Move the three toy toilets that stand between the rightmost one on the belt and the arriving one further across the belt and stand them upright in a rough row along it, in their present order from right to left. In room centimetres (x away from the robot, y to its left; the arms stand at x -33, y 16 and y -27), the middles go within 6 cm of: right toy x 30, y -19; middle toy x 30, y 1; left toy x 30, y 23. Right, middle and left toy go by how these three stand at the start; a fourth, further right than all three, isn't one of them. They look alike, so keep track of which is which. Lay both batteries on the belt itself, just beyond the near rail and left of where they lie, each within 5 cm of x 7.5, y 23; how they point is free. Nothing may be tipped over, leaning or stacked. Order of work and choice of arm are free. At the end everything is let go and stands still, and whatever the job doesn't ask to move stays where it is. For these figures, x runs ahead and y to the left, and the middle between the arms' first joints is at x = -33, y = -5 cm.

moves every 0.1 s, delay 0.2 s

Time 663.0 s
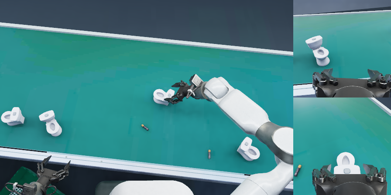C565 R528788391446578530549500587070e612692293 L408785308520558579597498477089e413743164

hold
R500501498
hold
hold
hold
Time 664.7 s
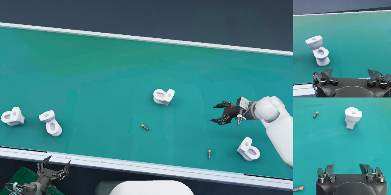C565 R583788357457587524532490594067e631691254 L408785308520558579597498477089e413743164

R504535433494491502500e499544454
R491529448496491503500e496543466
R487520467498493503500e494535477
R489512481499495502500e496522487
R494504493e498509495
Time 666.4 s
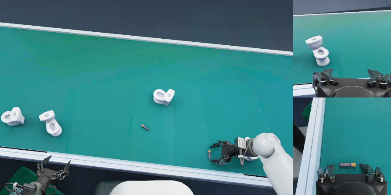C565 R580817319452588505512500599067e633711233 L408785308520558579597498477089e413743164

R501502501500501499460
R501502501500501500460
R501502499500500500460
R502502499500500500460
R502502499499500499460
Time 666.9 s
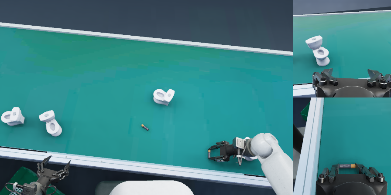C565 R580818320452587506513500599044e633711234 L408785308520558579597498477089e413743164

R502502499499501499460
R502496499
R502490499
R501475500
R501464499
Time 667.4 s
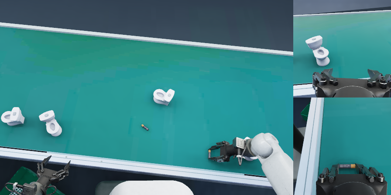C565 R580816320452588506513500599044e633711233 L408785308520558579597498477089e413743164

R500459501
R499459502
R499475503
R500492503
hold
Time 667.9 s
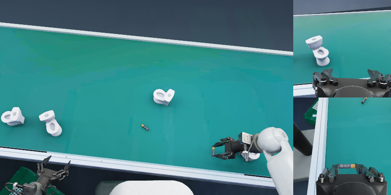C565 R580799319453588506513501599044e632714227 L408785308520558579597498477089e413743164

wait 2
R501500502e501497501
R503497509502501498490e502490506
R505494521504502496490e504479514
R503490531504501495490e506469524
R498489540505501494490e504462535
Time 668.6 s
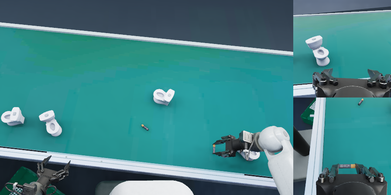C565 R581797323454588509515498599044e632711229 L408785308520558579597498477089e413743164

R490488551507501494490e501458545
R474491555508499494490e496459556
R454498558508497495490e489464568
R432504557507495498490e480473578
R408512551506494501490e470486584
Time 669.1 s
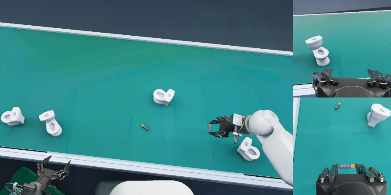C565 R574792348461590522517483597044e632695249 L408785308520558579597498477089e413743164

R386522539505494504490e461501586
R366530521503494508490e452516584
R354535502500494511490e444530578
R348536482497495512490e438543569
R349533465495497514490e434552557
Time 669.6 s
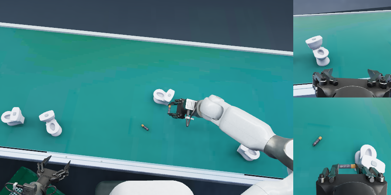C565 R515800371451582530515473595044e612696289 L408785308520558579597498477089e413743164

R354527450493499515490e434557543
R368521441491501514490e435558530
R382512437490501513490e439555518
R402506440490501511490e446549509
R422501449491502509490e455540503
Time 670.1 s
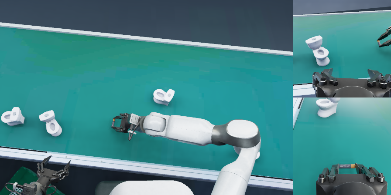C565 R454811354435572525521486597044e586717310 L408785308520558579597498477089e413743164

R444499461493502506490e466530499
R467499476495501504490e480518498
R486499490e492507499
R497500500
R499500502
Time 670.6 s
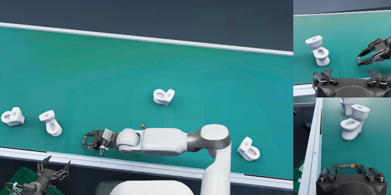C565 R424811334427566518525501597044e569733312 L408785308520558579597498477089e413743164

R499499502
R499499502
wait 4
R500508501
R500516501
R501518498
R501514497
R500508498
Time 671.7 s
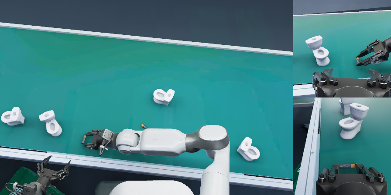C565 R424815336427566519526501597044e568735311 L408785308520558579597498477089e413743164

R500506498
R500504498500499500516
R501504498500499499516
R502504498500500499513
R501502498
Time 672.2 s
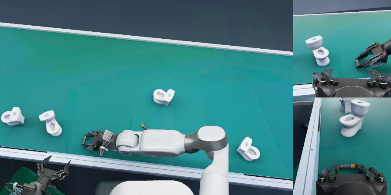C565 R423816335427566518525501597049e567736311 L408785308520558579597498477089e413743164

R501502498
R501502498
R501502498
R501486498
R501470498
R499448501
R499438503
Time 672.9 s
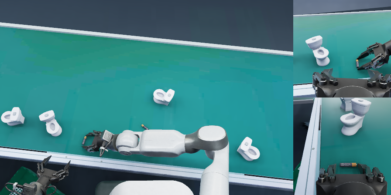C565 R424814334428567518525501597058e568734312 L408785308520558579597498477089e413743164

R498434503e507461513
R499435503e505455513
R500461503
R500485503
hold
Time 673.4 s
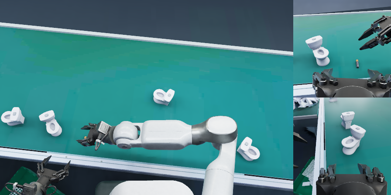C565 R424787335427566518525502597058e571720316 L408785308520558579597498477089e413743164

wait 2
R504500503e503498500
R512500511e510495498
R523498525502501499500e519491496
R537496541503502498500e528487493
R550494550503502498500e536482489
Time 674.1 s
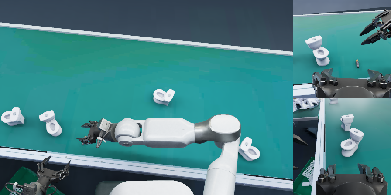C565 R426784337427566518524501597058e574716316 L408785308520558579597498477089e413743164

R564491558504503498500e543479484
R578488562504504497500e548477479
R590485561503505496500e551476473
R600481558503505496500e552476467
R608479550502505496500e551477461
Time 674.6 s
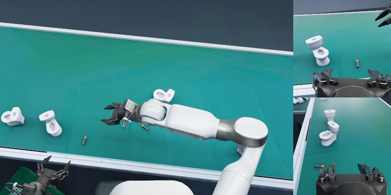C565 R455780359430568521525496597058e593708308 L408785308520558579597498477089e413743164

R615478542501506495500e549479455
R618476531501507495500e546482451
R618476519500507496500e542485447
R615478507498507497500e537489446
R609480498497507497500e531493447
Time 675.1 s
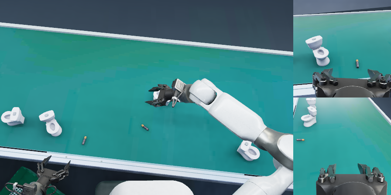C565 R508770376437573526530492595058e616698288 L408785308520558579597498477089e413743164

R599482489497507498500e526497449
R588484483497507499500e521500452
R574489480497506500500e516501458
R559491481497505500500e511502466
R543495484497504500500e507503475
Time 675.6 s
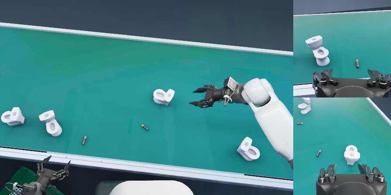C565 R555762370442577526538497593058e629695264 L408785308520558579597498477089e413743164

R526496491e504502485
R511497497e502501494
R503499500
hold
hold
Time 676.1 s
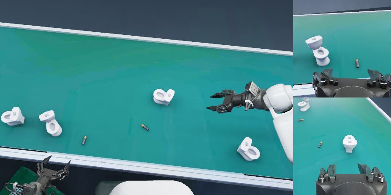C565 R570760364443578526542501591058e632696254 L408785308520558579597498477089e412743164

hold
L499499501e498499500
L497496505502500501500e491496501
L492493511503500502500e481492503
L489491515504500501500e472488506
L487487520505499501500e465484508
L484485524506498502500e459480512
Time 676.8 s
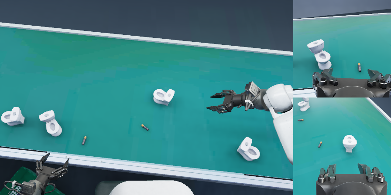C565 R570760364443578526542500591058e632696254 L406781313520554582597500477089e404739166

L484482528506498502500e454476517
L482483530506496500500e451473523
L481482534506495499500e450470528
L481486535504493498500e450468535
L481488536503492497500e452467542
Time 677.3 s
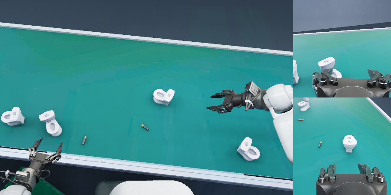C565 R570760364443578526542500591058e632696254 L398772328514543589599502484089e382727177

L483493535501490497500e456467547
L482499535499488497500e461468553
L485505532497488496500e466469557
L485512527495487496500e473470559
L487517523493486497500e479473560
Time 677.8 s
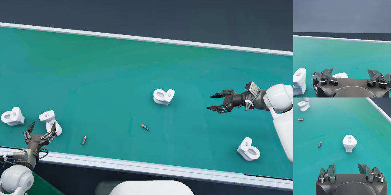C565 R570760364443578526542500591058e632696254 L389769346498542591600494505089e361711202

L490521517492486498500e485477560
L492523511491486499500e491480557
L494525506491487500500e495484553
L497522503491489501500e499488548
L499521498491490500500e501490541
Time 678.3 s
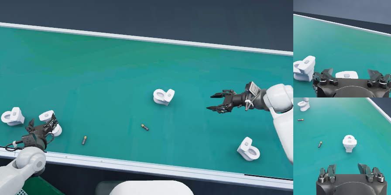C565 R570760364443578526542500591058e632696254 L384778353479554582595492530089e353700229

L499516497493492501500e503492533
L499512497495494501500e503495524
L499508497497497501500e502498514
L499503499e501499505
L499502499
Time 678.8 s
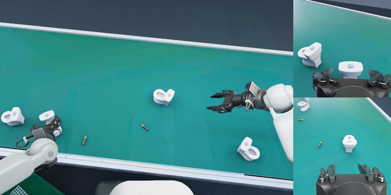C565 R570760364443578526542500591058e632696254 L384786352466563570589498545089e354696247

hold
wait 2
L498509509
L496517518
L492519518
L489517515
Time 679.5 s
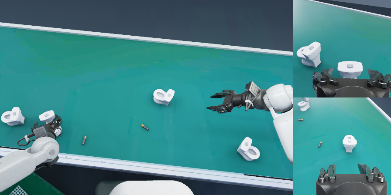C565 R570760364443578526542500591058e632696254 L383790356466563570589498545089e355695251

L491513512
L493510510
L497506505500500500460
L499502502500500500460
L501501500500500500460
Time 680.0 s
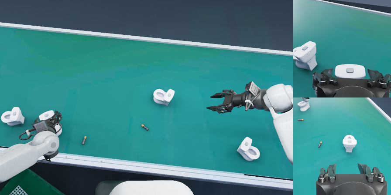C565 R570760364443578526542500591058e632696254 L380795362466563569589499545084e356695259

L500500500500500500460
L500500500500500500460
L501500500500500499460
L501494500
L500488500
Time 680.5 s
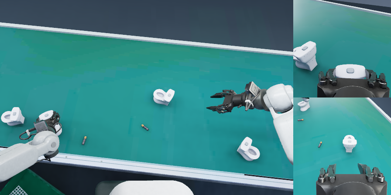C565 R570760364443578526542500591058e632696254 L380796362466563569589498546070e356695258

L501478502
L502471503
L502479503
L502491502
L501498501
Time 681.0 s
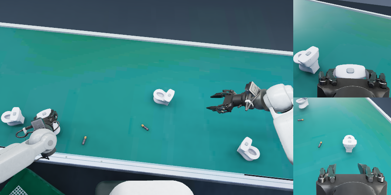C565 R570760364443578526542500591058e632696254 L379787362466564569589498546070e355694255

L501498501
hold
hold
L501498501
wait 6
L504500506500502501490e501499505
L516498521500506502490e505498520
L534497540500512504490e512497538
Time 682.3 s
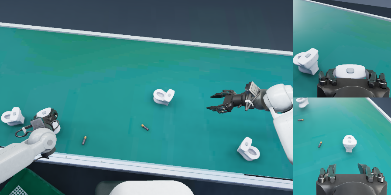C565 R570760364443578526542500591058e632696254 L380787362466563570589498545070e357694258

L554497555501518504490e520498553
L576499562501521504490e529501563
L595502561500522503490e538506568
L613505555500524500490e546511567
L620508544499523498490e551515560
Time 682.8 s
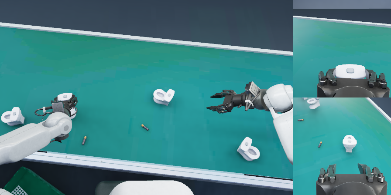C565 R570760364443578526542500591058e632696254 L408785386484561577598504518070e366694278

L618510529498520497490e552518552
L608509517498517497490e548519541
L584508508498513497490e539516528
L550505503499507497490e524511516
L517503502e509505506
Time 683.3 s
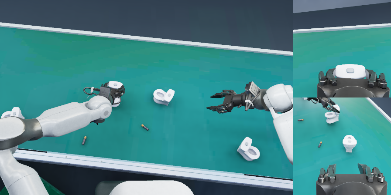C565 R570760364443578526542500591058e632696254 L467788403516563576598500480070e389700304

L503503500
L500502500
L501502499
L501502499
L501502499
L501502500
L501502500
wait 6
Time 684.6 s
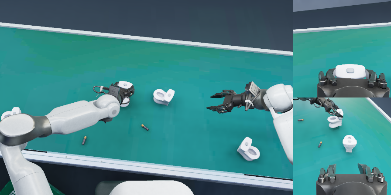C565 R570760364443578526542500591058e632696254 L475789404520563575597498476070e395703308

L500508500
L500516500
L499518498
L498514498e506497504
L498507500e506492504
L498503501
L497503500500500501520
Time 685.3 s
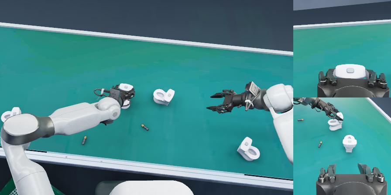C565 R570760364443578526542500591058e632696254 L476795404520563575597497476070e397704309

L497503499500500501520
L498502499499500501518
L498501499499500501506
hold
hold
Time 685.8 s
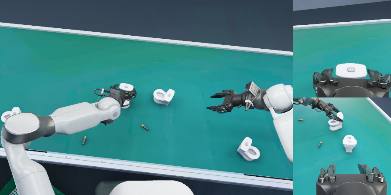C565 R570760364443578526542500591058e632696254 L476796403520564575597498476089e397702309

hold
L499485500
L499469500
L501459502
L501460501
L501463500501500499477
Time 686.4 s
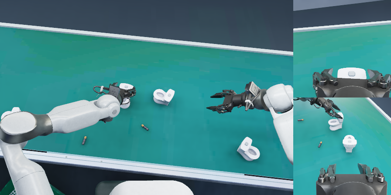C565 R570760364443578526542500591058e632696254 L475788403519564574597499476089e396699309

L501463500501500499477
L501478500500500500484
L501491500
hold
hold
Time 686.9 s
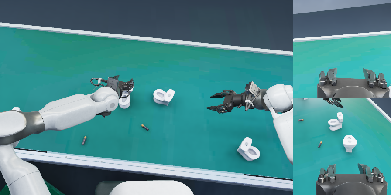C565 R570760364443578526542500591058e632696254 L475773404519563575597498476067e394691307

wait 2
L527522470492509503500e511494507
L568566398474528512500e539480520
L555553414479523510500e533483516
L533554393476524514500e539479515
L512551392474522516500e540476513
L508529431485514509500e526487508
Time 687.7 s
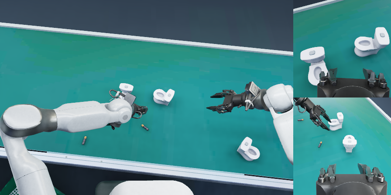C565 R570760364443578526542500591058e632696254 L494795369526587542585500447067e405686312

L495505491498502503500
L498499503
hold
hold
hold
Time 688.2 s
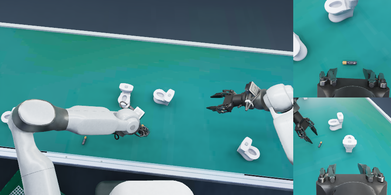C565 R570760364443578526542500591058e632696254 L497803351523594526578499437067e413682315

L504512506
L509524510
L508526508
L505522506
L504516505
L503514503
L502510503500501499490
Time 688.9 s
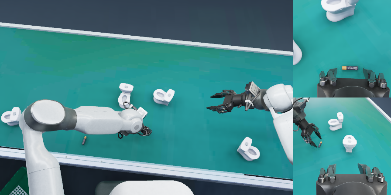C565 R570760364443578526542500591058e632696254 L500812354523594527578499437067e418687317

L501508502500501499490
L500504500500500500460
L500502499500499500460
L501502497499500500460
L501503497499500500460
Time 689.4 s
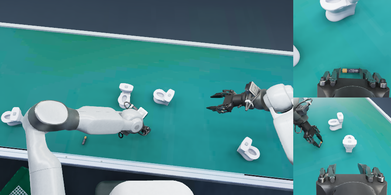C565 R570760364443578526542500591058e632696254 L500814356523593527577499437046e419690318

L500503497499500500460
L500502497499500500460
L501496496
L501491497
L501478498
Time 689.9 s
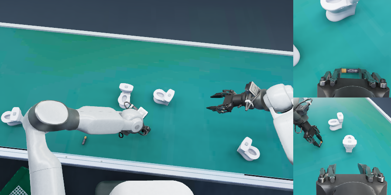C565 R570760364443578526542500591058e632696254 L500814356523593527578499437044e419689318

L501467501
L503477502
L503492501
hold
hold
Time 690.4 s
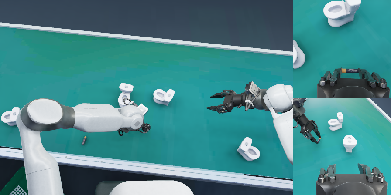C565 R570760364443578526542500591058e632696254 L501805356523594527578499437044e417684316

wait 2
L497500502501497499490e494502499
L485498510502489496490e480507495
L468498518503478493490e462514488
L446498523503468492490e447520480
L425500517502460493490e438523471
L404503507501454495490e435524461
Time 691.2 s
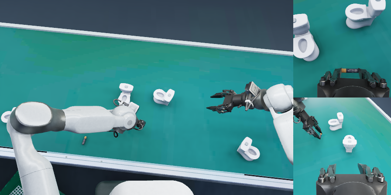C565 R570760364443578526542500591058e632696254 L487804363521590538593494463044e403689310

L391507488498451497490e436523452
L388510468495451499490e441521447
L397510453493455501490e451517446
L415508446492461502490e462512450
L439504451493470501490e473508460
